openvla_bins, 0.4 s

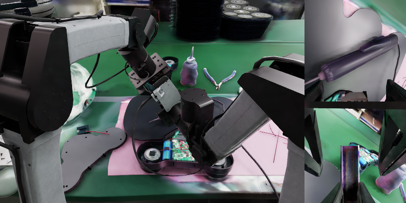R 40 -22 651, -34 -52 78, 78 -62 -7, 17. L 20 -47 659, 40 45 80, 79 -61 -6, 64. Camera 541, -3 -76 -64

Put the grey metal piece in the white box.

128 128 128 128 128 128 0 128 128 127 128 128 128 3
